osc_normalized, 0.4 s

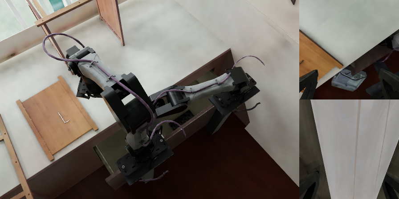R 101 104 -336, -2 -7 -100, 100 0 -2, 84. L 259 260 133, -4 -1 -100, -66 -75 3, 84. Camera -205 355 1013, 35 -25 -90, -58 -81 0

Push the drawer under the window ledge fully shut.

[0.019, -0.226, 0.374, 0.014, 0.000, 0.006, -0.89, 0.000, 0.000, 0.000, 0.000, 0.000, 0.000, -0.89]
